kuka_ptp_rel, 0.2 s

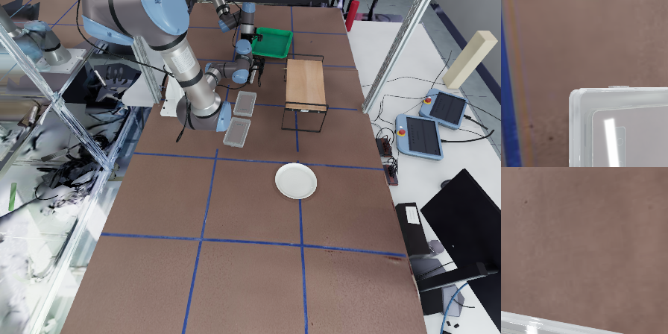R joints 16 -36 72 -56 101 90, 325 186 24, 6 42 -91, -11 -90 -42, 50. L joints -29 -86 -99 -155 -119 -74, 287 338 23, -5 -43 -90, -10 -90 43, 49. Camera 418 -1109 991, -3 56 -83, 100 7 1

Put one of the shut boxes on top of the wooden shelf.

R: PTP_REL {A1 -0.04, A2 0.28, A3 -0.22, A4 0.00, A5 -0.03, A6 -0.18}
R: GRIP(49.4)
L: PTP_REL {A1 0.03, A2 -0.16, A3 -0.07, A4 0.23, A5 0.02, A6 -0.01}
L: GRIP(48.6)
